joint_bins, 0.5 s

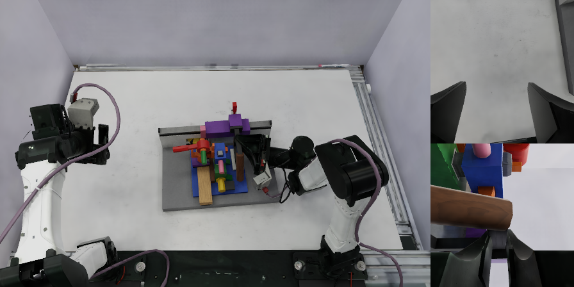R joints 18 110 29 81 -63 -90, 333 -63 138, 18 98 0, 1 0 100, 16. L joints 13 63 62 -52 14 18, 266 339 201, 63 -10 -77, -16 -99 0, 74. Camera -168 9 954, 52 0 -86, -1 -100 0

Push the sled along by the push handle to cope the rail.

137 130 130 128 132 127 0 128 128 128 128 128 128 213
